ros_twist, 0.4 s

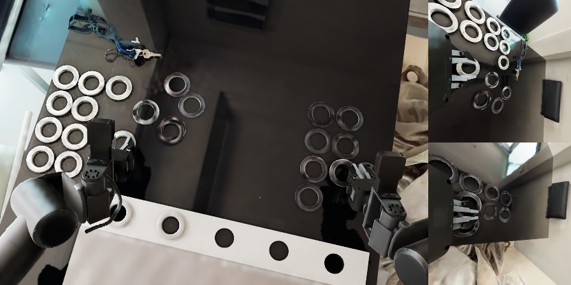R 429 -283 39, 65 11 -75, 18 -98 0, 10. L 372 268 52, 67 11 -73, 13 -99 -3, 29. Camera 185 3 968, 25 6 -97, 22 -98 0

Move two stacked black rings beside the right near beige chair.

right_twist: {linear: {x: 0.000, y: 0.000, z: 0.000}, angular: {x: 0.00, y: 0.00, z: 0.00}}
right_gripper: {position: 0.000}
left_twist: {linear: {x: -0.027, y: -0.022, z: -0.002}, angular: {x: -0.03, y: 0.00, z: 0.02}}
left_gripper: {position: 0.030}
